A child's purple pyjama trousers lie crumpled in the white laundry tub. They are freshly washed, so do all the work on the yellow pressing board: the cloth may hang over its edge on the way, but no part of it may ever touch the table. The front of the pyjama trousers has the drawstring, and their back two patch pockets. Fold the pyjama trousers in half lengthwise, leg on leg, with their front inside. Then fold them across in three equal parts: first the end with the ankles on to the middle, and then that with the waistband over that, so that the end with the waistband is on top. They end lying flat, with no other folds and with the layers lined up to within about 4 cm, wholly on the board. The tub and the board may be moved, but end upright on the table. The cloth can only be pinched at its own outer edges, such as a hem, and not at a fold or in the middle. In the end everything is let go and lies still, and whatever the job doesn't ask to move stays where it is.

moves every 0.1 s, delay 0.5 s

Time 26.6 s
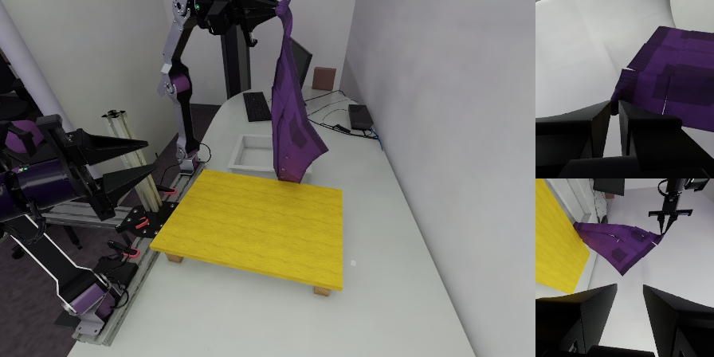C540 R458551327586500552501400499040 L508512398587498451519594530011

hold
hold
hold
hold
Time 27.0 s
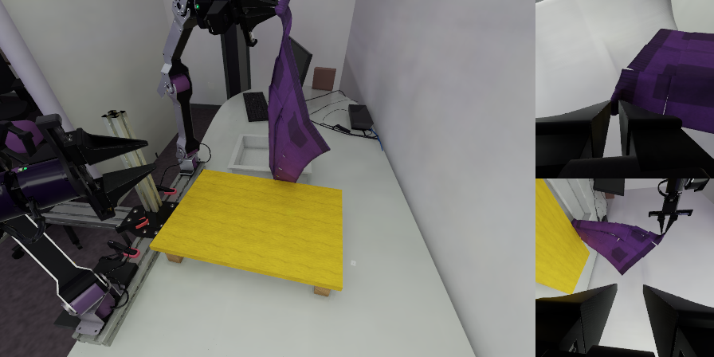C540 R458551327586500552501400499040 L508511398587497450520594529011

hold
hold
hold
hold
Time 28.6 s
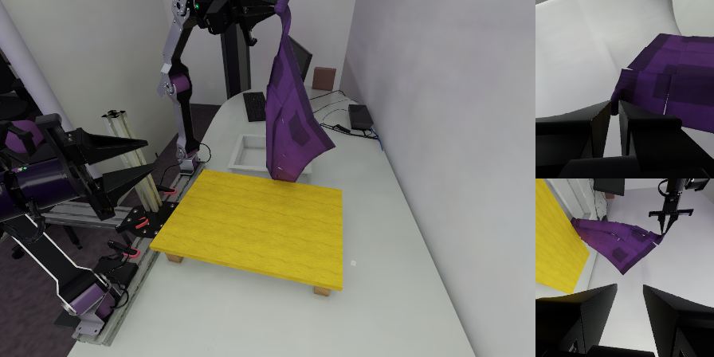C540 R458551327585500552501400499040 L507511398587497450520594528011

hold
hold
hold
hold
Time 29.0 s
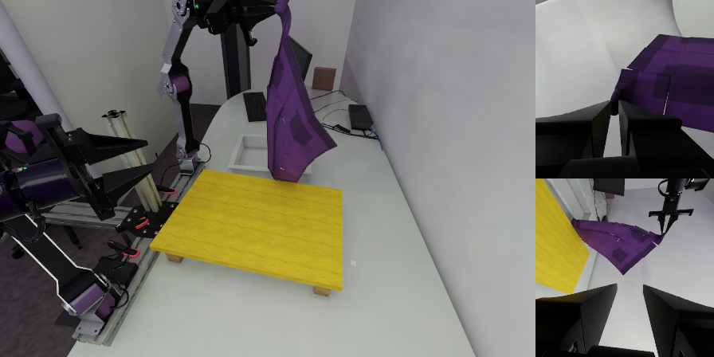C540 R458551327585500552501400499040 L507511398587497450520594528011

hold
hold
hold
hold
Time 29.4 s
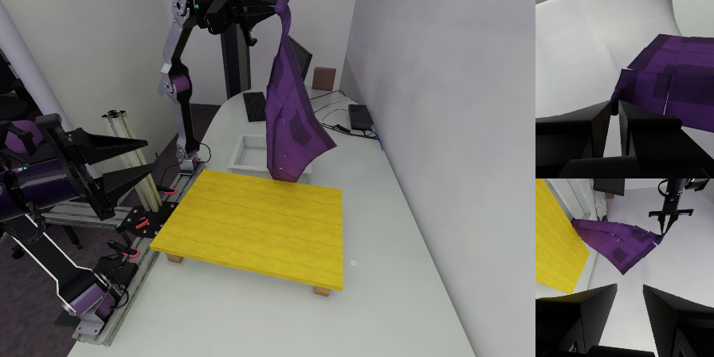C540 R458551327585500552501400499040 L507511398587497450520594528011

hold
hold
hold
hold
hold
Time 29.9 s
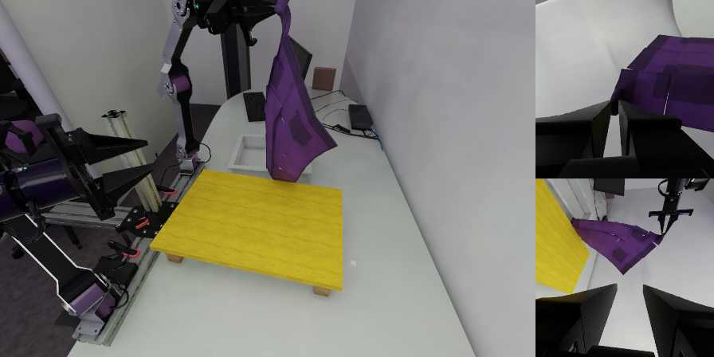C540 R458551327585500552501400499040 L507511398587497450520594528011

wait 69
R505501502501500500494
R509502504503500500494
R521506509510499500500
R532510511515499500500
R541516517520499501500
R547518518523501502500
R547519521524501503500
R546520520525502503500
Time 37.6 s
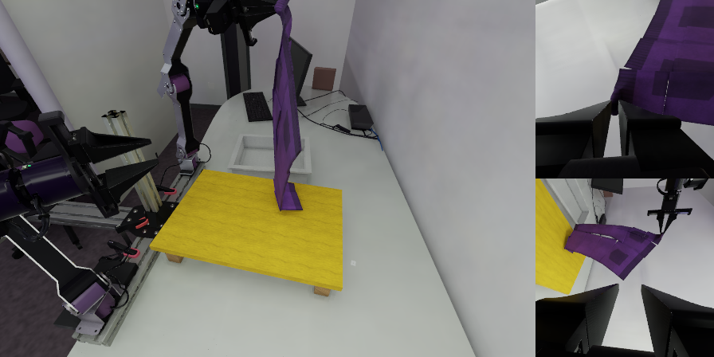C540 R461549328586495550498400494035 L507511398586497450520594528010

R546518519521502503500
R547517518517502504500
R545512515512501504500
R541508514507500503500
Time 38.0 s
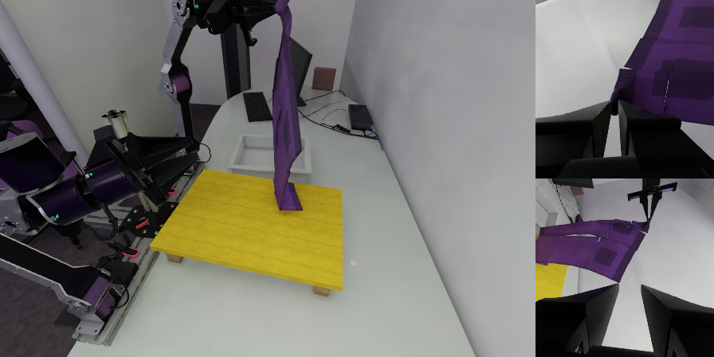C540 R478551333588479543495407464035 L507511398586497450520594528010

R530501509503501501500
R521501506
R510500503
R504499501
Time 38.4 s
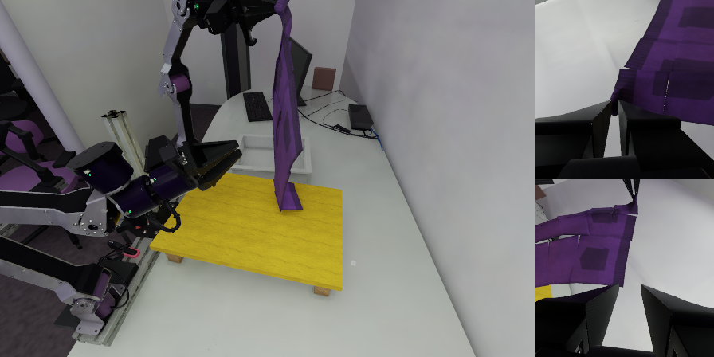C540 R494556339590472534496419442035 L507511398586497450520594528010

hold
hold
hold
R513498504
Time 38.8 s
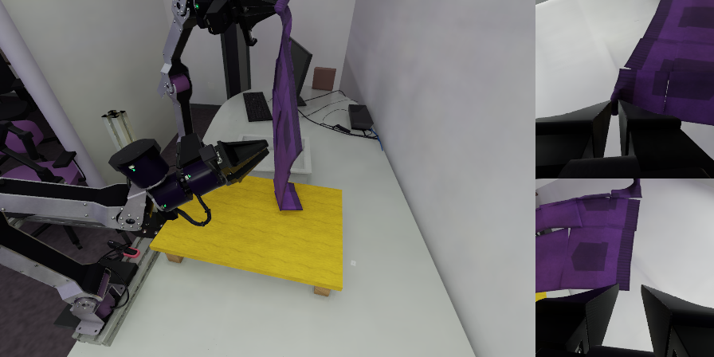C540 R503556341590472532496420440035 L507511398586497450520594528010

R525497507
R526499507
R522501505
R515500504
R512499503
R510499503
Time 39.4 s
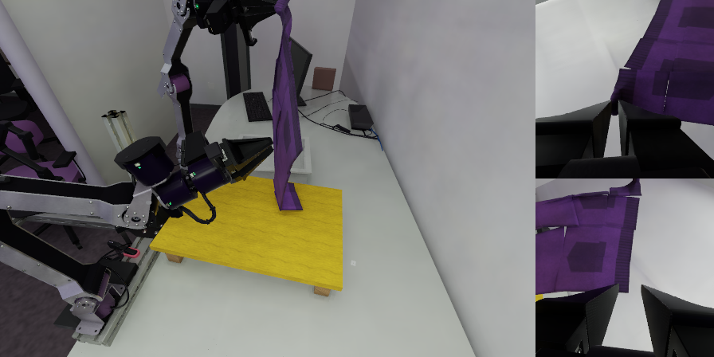C540 R507555342590471532496420440035 L507511398586497450520594528010

R509499502
R508499502
R507499502
R504500501
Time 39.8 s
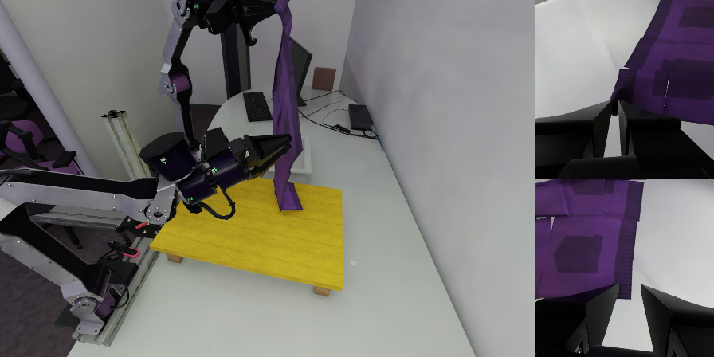C540 R513555344590471532496420440035 L507511398586497450520594528010

hold
hold
hold
hold
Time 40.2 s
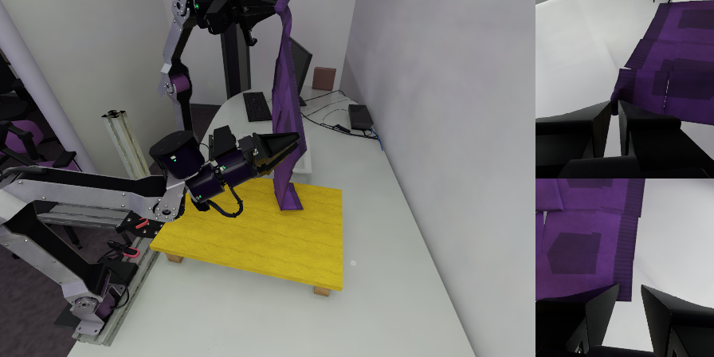C540 R516554345590471532496420440035 L507511398586497450520594528010

hold
hold
hold
R502500500500500500466
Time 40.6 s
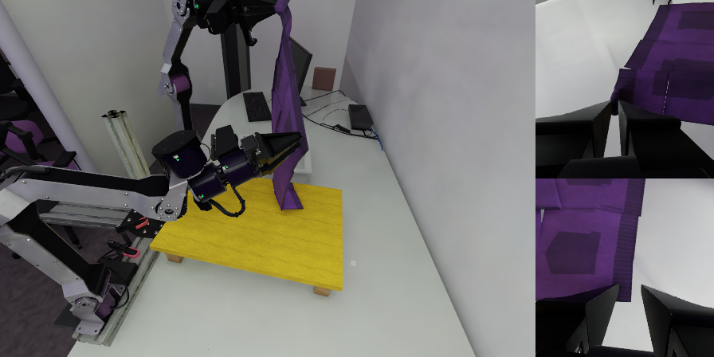C540 R516554345590471532496420440035 L507511398586497450520594528010

R503500501500500500466
R504500501500500500480
R503499501500500500489
R501499501500500500489
R500499500500500500489
hold
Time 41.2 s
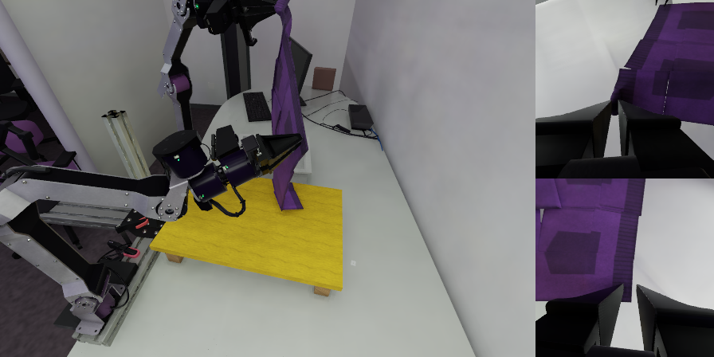C540 R517554345590471532496420440012 L507511398586497450520594528010

hold
hold
hold
hold
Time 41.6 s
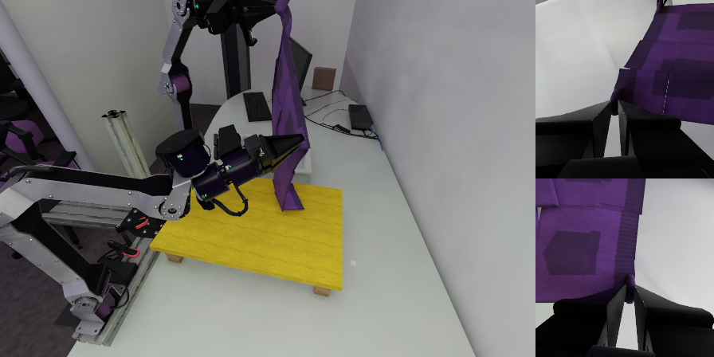C540 R518554345590471532496420440012 L507511398586497450520594528010

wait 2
R499498500499500500490 L499501501
R499497500498500500490 L499501501498500501491
R497491498495501499490 L499502504495499501491
R494486497493501498490 L498503506492499501491
R490477496490502498490 L497508509490499502491
R489473495487502498490 L497511511488498503491
R486464495485503497490 L497517512485497504491
R484460494483504496490 L497521513483497504491
R481455496481504496490 L496527512481497505491
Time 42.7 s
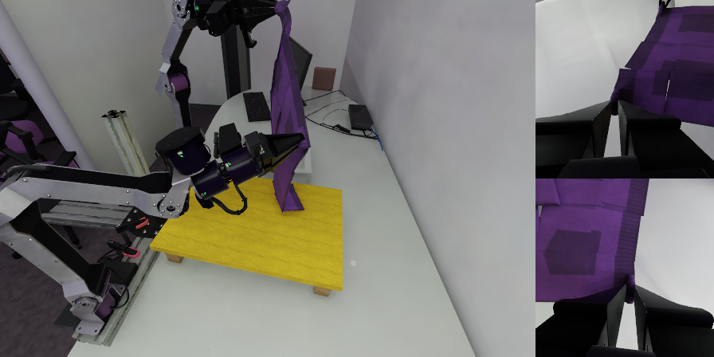C540 R517553345591474533496417445012 L507512398586495450519596522010

R480453497480504496490 L496531511479496506491
R479452500479504496490 L496535508479496506491
R479453502479504496490 L496538504480497506491
R479456506479504496490 L497541500480498506491
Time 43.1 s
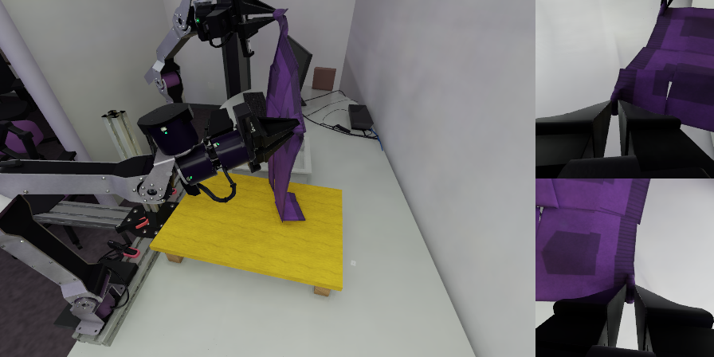C540 R514544344592481534493407465012 L506516402588488454514599501010

R481460510479504496490 L497542498480497506491
R484468512481503497490 L497541496481497506491
R486471513482503497490 L497540494482498505491
R488477512484503498490 L498534493485498504491
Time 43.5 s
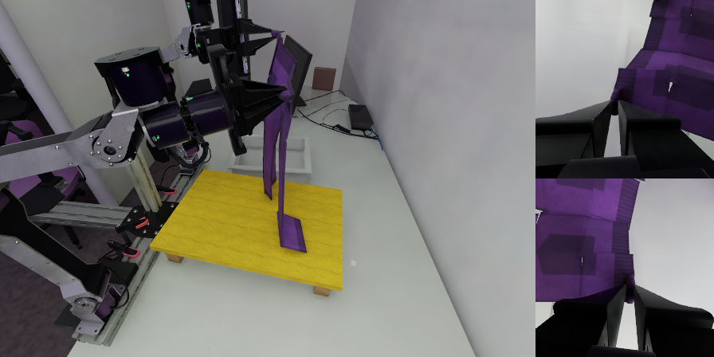C540 R507529343594489533490401496012 L506527406592481465508595471010

R490480512487502498490 L498531493488499504491
R492486510490501498490 L499524494490499504491
R494490509492501498490 L499520495492499503491
R497494506494501499490 L500514495495499502492
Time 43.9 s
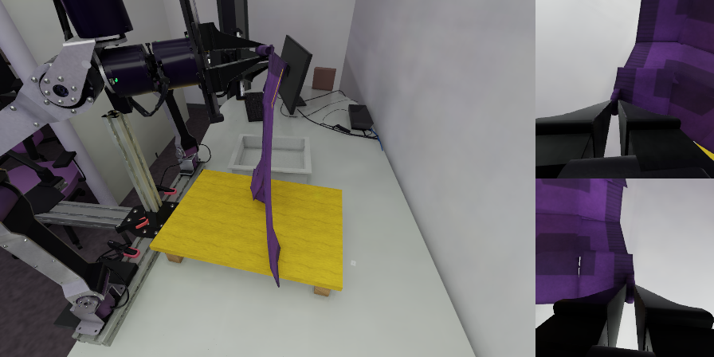C540 R500517346595495530487404525012 L505541406594478475504583444010

R498496505496501499490 L500511496498500502492
R500497502 L500507497
R500498502 L500504498
L500502499
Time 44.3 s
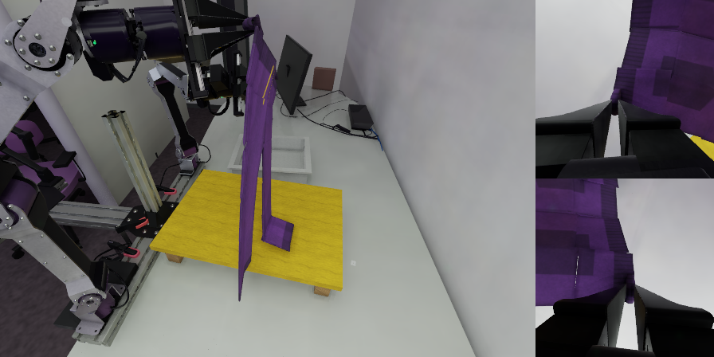C540 R497512349596498528486410541012 L504549404595477480503573431010

L501502499
L501502499
L500502499
hold
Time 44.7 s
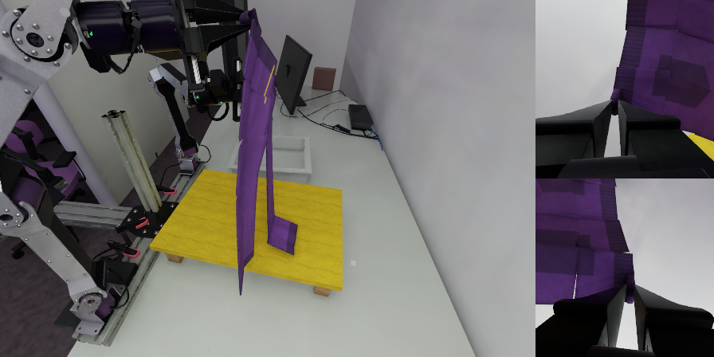C540 R496511350596499527486411544012 L504551403596478481502571430010

hold
hold
hold
hold
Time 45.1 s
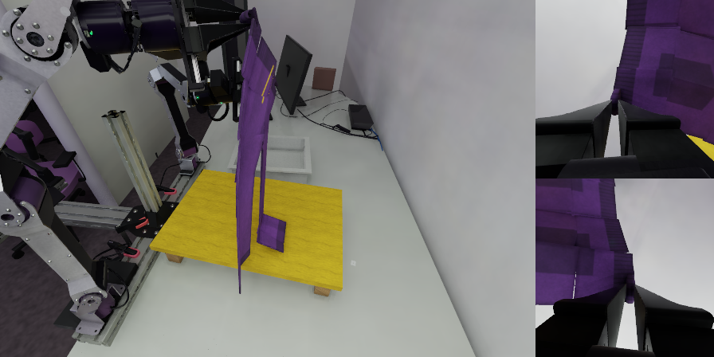C540 R496511350596499527486411544012 L504551403596479481502571430010

hold
hold
hold
hold
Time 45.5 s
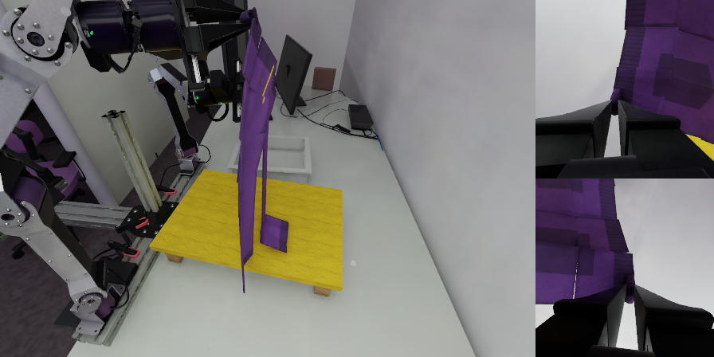C540 R496511351596499527486411544012 L504551403596479481502571430009

hold
hold
hold
hold
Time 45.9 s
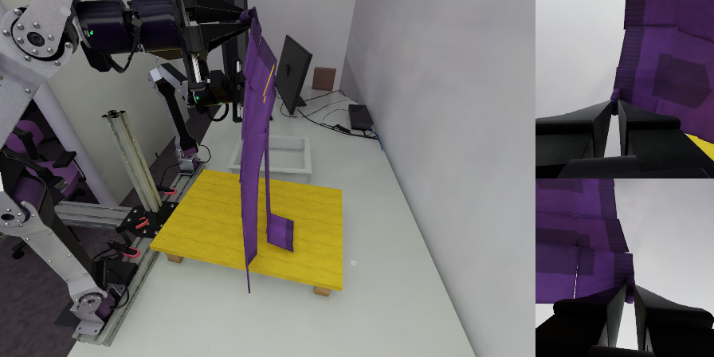C540 R496511351596498527486411544012 L504551403596479481502571430009

hold
hold
hold
hold
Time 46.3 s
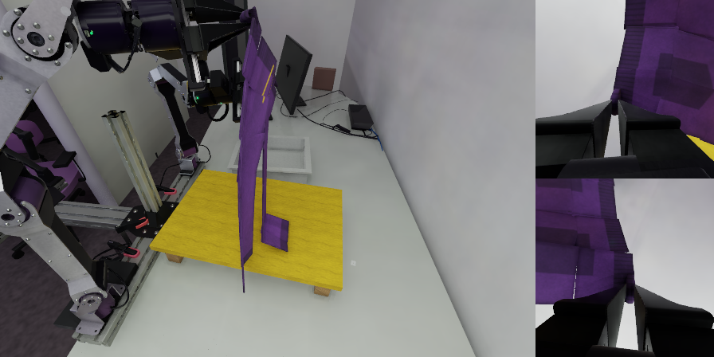C540 R496511351596498527486411544012 L504551403596479481502571430009

hold
hold
hold
hold
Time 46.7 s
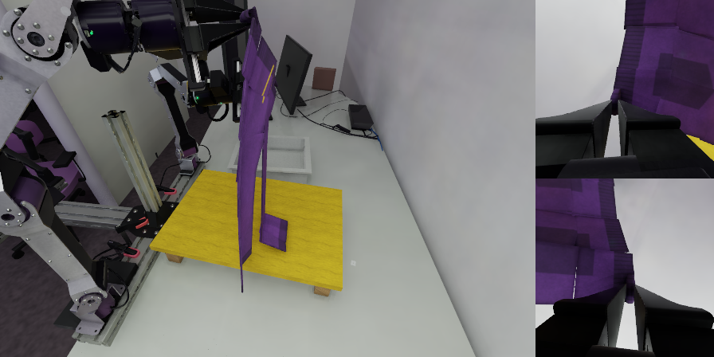C540 R496511351596498527486411544012 L504551403596479481502571430009

hold
hold
hold
hold
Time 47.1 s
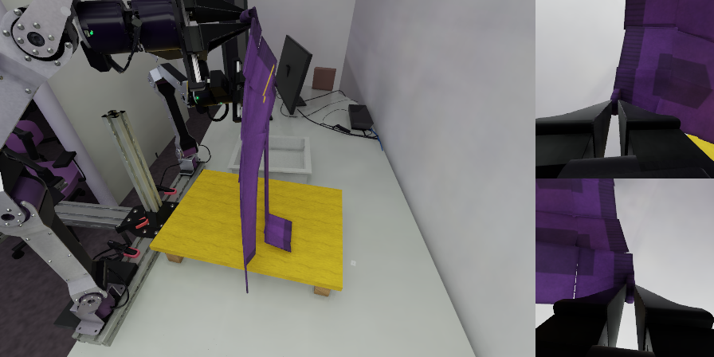C540 R496511351596498527486411544012 L504551403596479481502571430009

hold
hold
hold
hold
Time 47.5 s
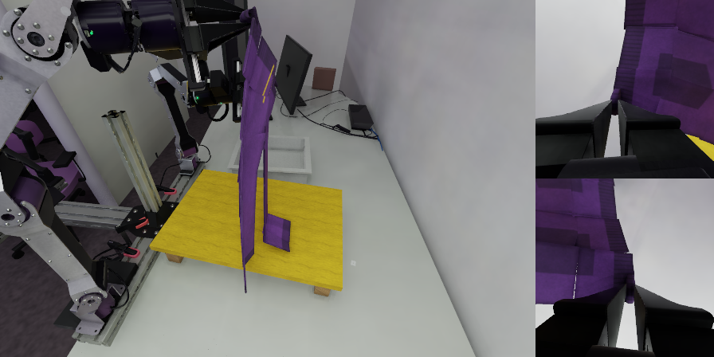C540 R496511351596498527486411544012 L504551403596479481502571430009

hold
hold
hold
hold
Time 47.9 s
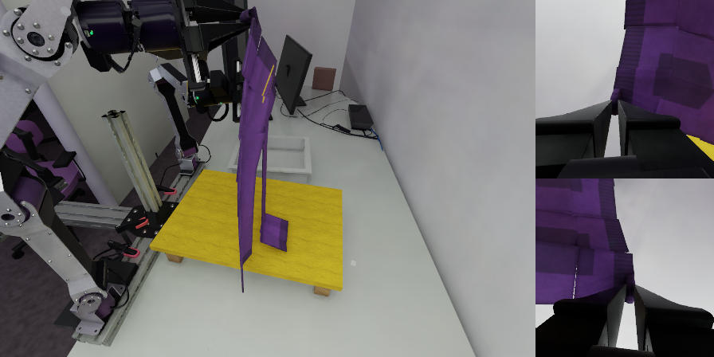C540 R496511351596498527486411544012 L504551403596479481502571430009

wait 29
L500500500500500500526
L501500500500500500526
L501500500500500500519
hold
hold
hold
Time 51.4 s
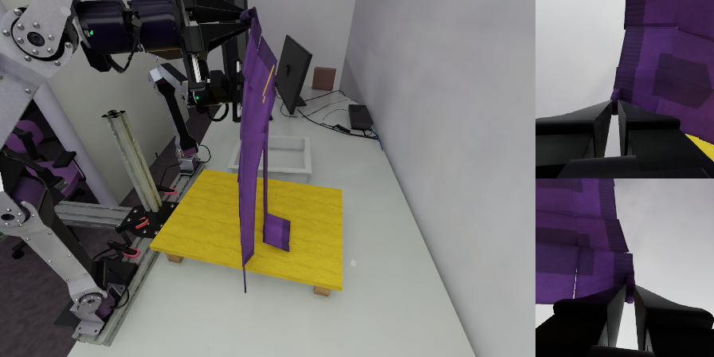C540 R496511351596498527486411544012 L504551403596479481502571430015

hold
hold
hold
L495500501501500498500
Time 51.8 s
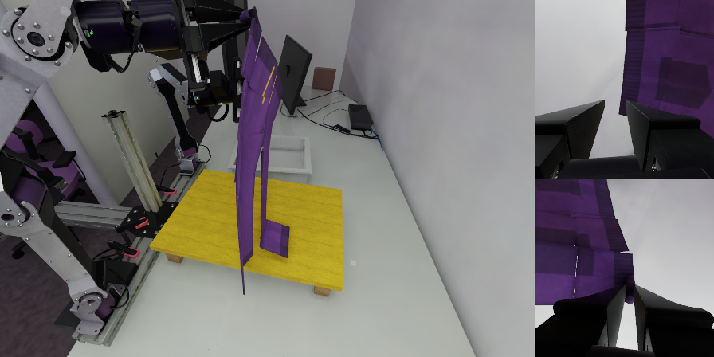C540 R496511351596498527486411544012 L504551403596479481502571430033

L490501502502500496500
L481503503505500493500
L474502506507500491500
L477502505505500493500
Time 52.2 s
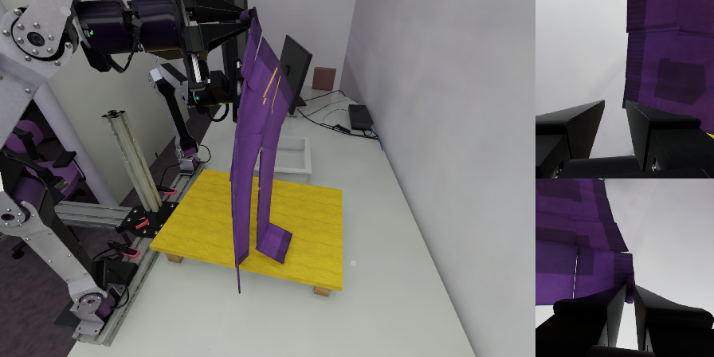C540 R496511351596498527486411544012 L504551403596479481502571430033

L483502505503500495500
L491501503502500497500
L496501502
L498499501
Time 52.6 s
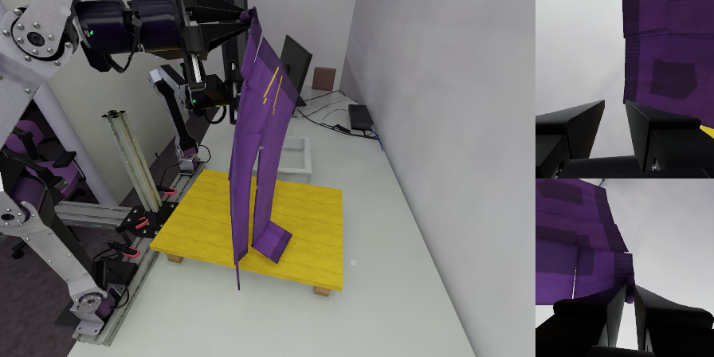C540 R496511351596498527486411544012 L498552403594472479508576435033

L498499501
hold
hold
hold
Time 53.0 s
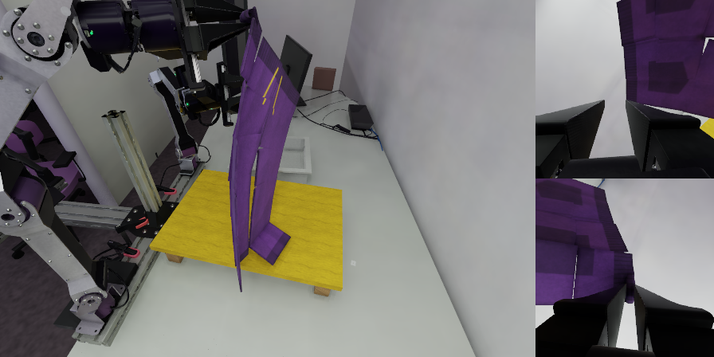C540 R496511351596498527486411544012 L494553404593469478511577437033

hold
hold
hold
hold
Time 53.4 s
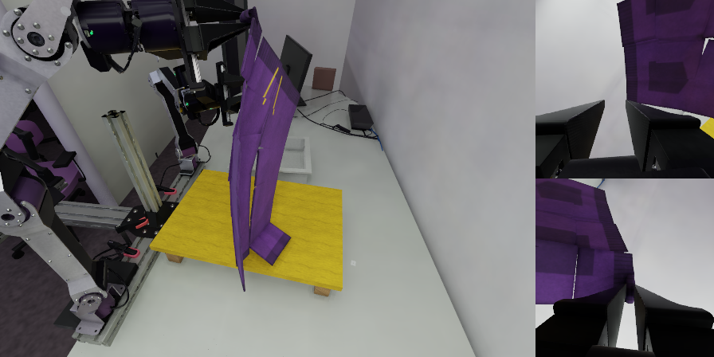C540 R496511351596498527486411544012 L494553405592469478511577437033

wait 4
L511501498500506500500
L521502495500513499500
L528504498501514499500
L530505497502513500500
L530505497502513500500
L530505496501514500500
L531505497501514500500
L531504497501514500500
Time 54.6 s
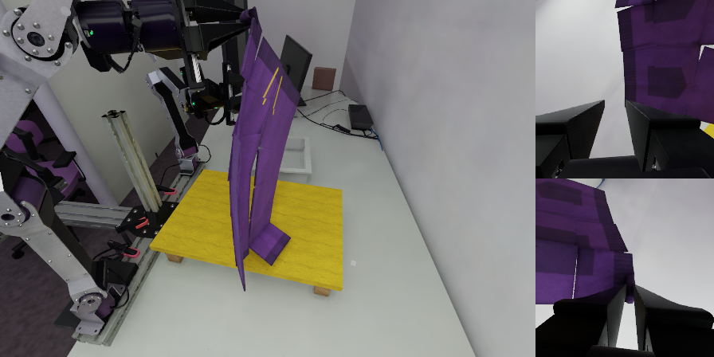C540 R496511351596498527486411544012 L499552403587466464503577436033

L526502495501508501500
L521500494
L514498492
L511498492
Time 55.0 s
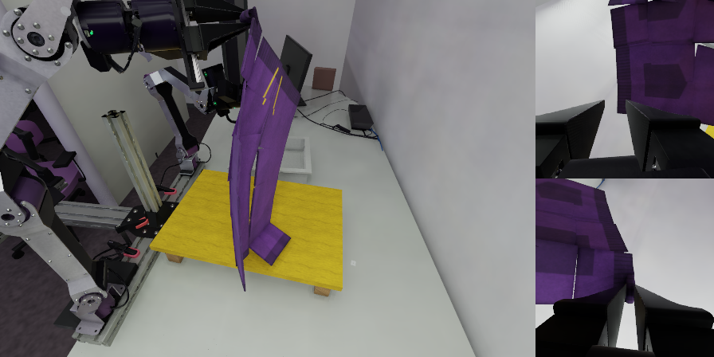C540 R496511351596498527486411544012 L508554401577466445491578439033

L510499493
L509499494
L508499495
L507498495
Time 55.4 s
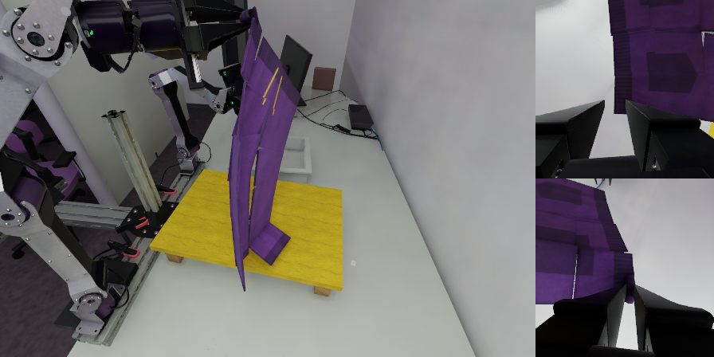C540 R496511351596498527486411544012 L516554399573467441487579440033

L504499496
L502499498
hold
hold
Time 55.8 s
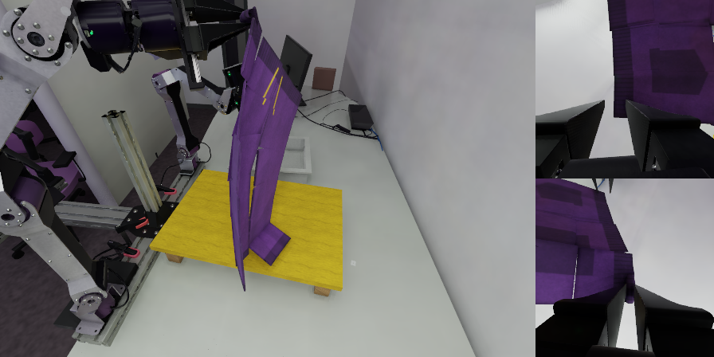C540 R496511351596498527486411544012 L519554397573467440486579440033

hold
hold
hold
hold
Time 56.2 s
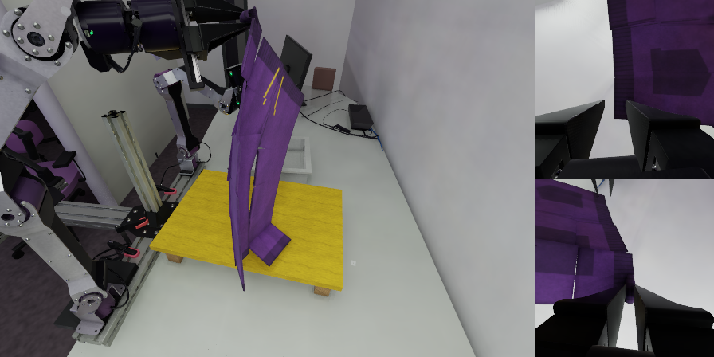C540 R496511351596498527486411544012 L520553397573467440486579440033

hold
hold
hold
L502500499500500500467
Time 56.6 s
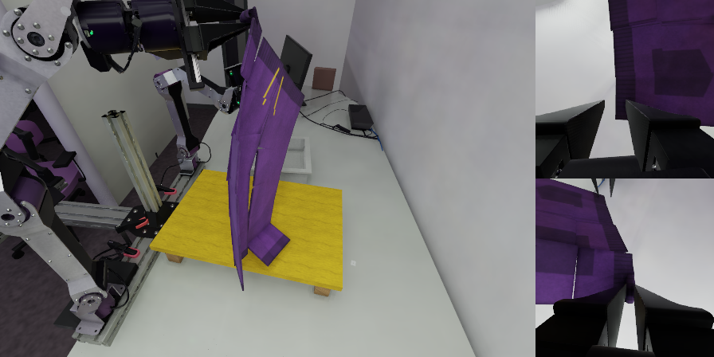C540 R496511351596498527486411544012 L520553397573467440487579440033

L503500498500500500467
L503500498500500500481
L502500498500500500489
L501500499500500499490
L500500499499500499490
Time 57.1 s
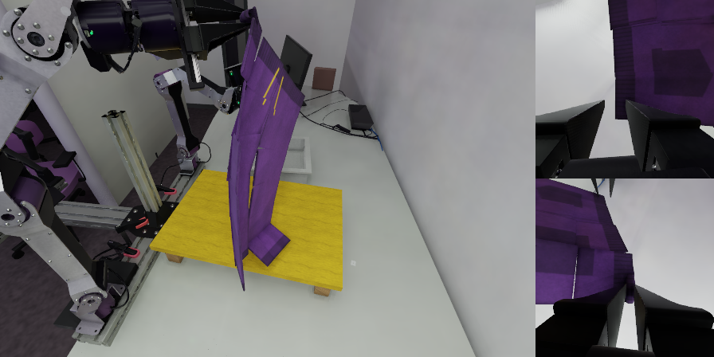C540 R496511351596498527486411544012 L520553396573467440486579440020

hold
hold
hold
hold
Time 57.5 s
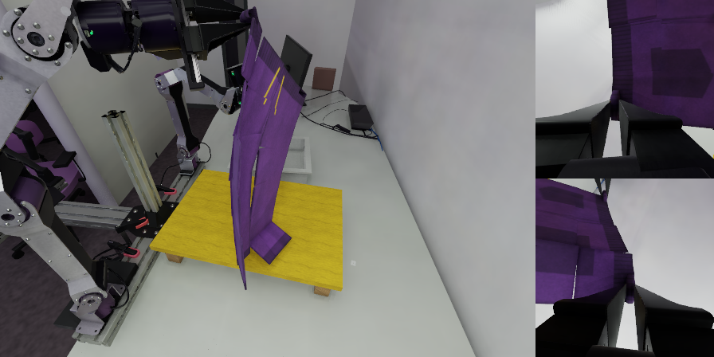C540 R496511351596498527486411544012 L521553396573467440486579440012

hold
hold
hold
hold
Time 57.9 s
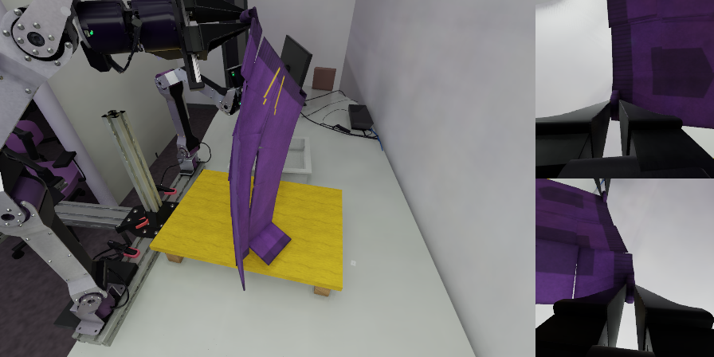C540 R496511351596498527486411544012 L521553396573466440486578440012

hold
hold
hold
hold
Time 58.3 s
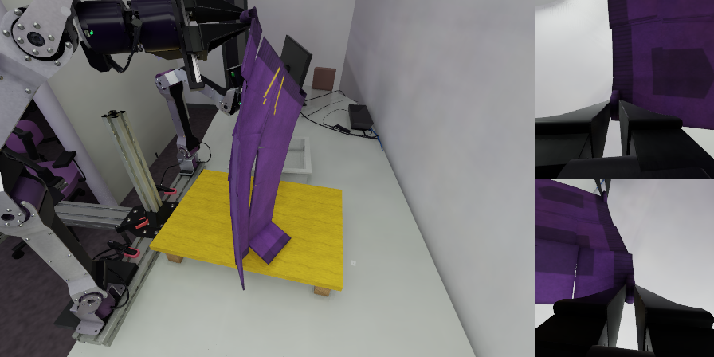C540 R496511351596498527486411544012 L521553396573466440487578439012

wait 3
R500500499 L501498501501499500490
R501500499501500500490 L501497501
R502500497502501499490 L500492503502498498490
R504499496503502498490 L500488504504497497490
R505501494505502498490 L500483505505495496490
R506500492506503498490 L500477506505495495490
R508500490506504497490 L499471507506494494490
R509500489507504496490 L499468508508492493490
R512501488508505496490 L499463509509491492490
R514502487509506496490 L500460509510491491490
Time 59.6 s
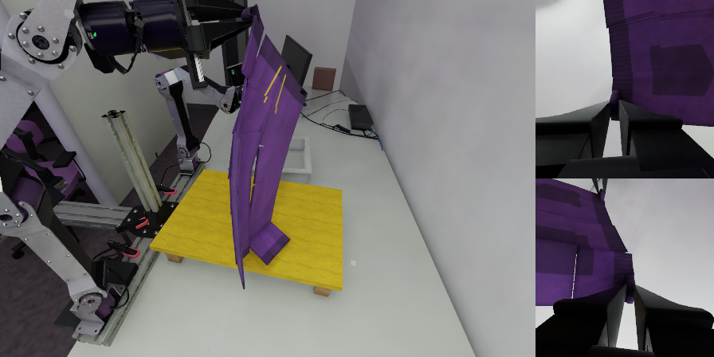C540 R497510350596494526484410541012 L522551396575468442491582443012

R517503488510505495490 L501458508511490491490
R519506488511505494490 L502458508511489491490
R519508488510506495490 L502460506511490491490
R519509489509505496490 L503464505511491492490
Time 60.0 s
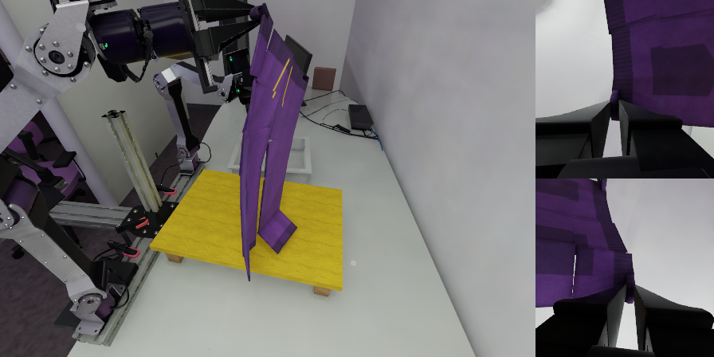C540 R501509347597487521480408533012 L523542399578469446503588453012

R518508491508504496490 L503468504509492493490
R519510491508504497490 L503471503508493494490
R518511494506503498490 L503476502507494495490
R516510495505503498490 L503480501506494496490
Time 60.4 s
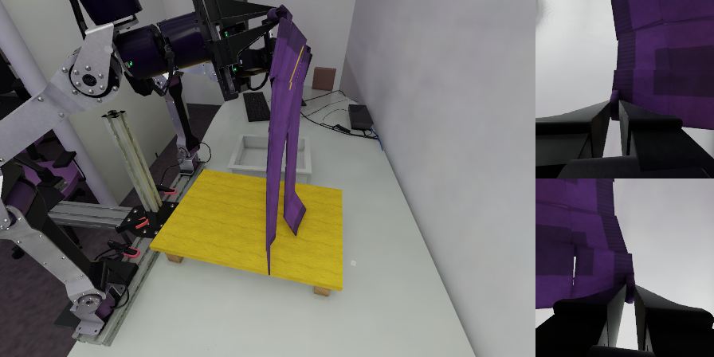C540 R507509343596476511474406521012 L523527402582467452519593469012

R514510496504503499490 L503485501505495497490
R512510496504502499490 L502488500505497497490
R509509497 L502493500503498498490
R507508497 L502496500
